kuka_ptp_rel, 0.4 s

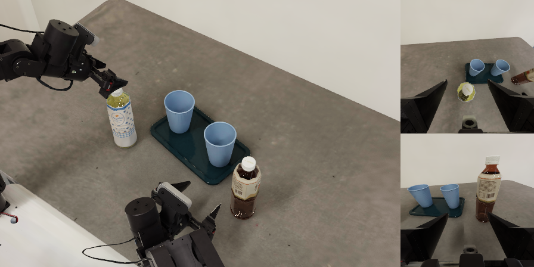R joints 62 80 17 36 64 27, 269 -142 105, 97 -9 -24, -10 -99 -4, 89. L joints -20 71 68 -34 -1 -8, 354 175 252, 73 -25 -63, -25 -96 10, 89. Camera -186 -447 1019, 52 35 -78, 56 -83 0

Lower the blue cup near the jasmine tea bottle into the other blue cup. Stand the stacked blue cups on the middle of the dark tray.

R: PTP_REL {A1 -3.18, A2 21.46, A3 18.32, A4 3.80, A5 1.80, A6 -2.90}
L: PTP_REL {A1 -2.53, A2 24.16, A3 20.61, A4 -6.67, A5 -0.15, A6 3.79}
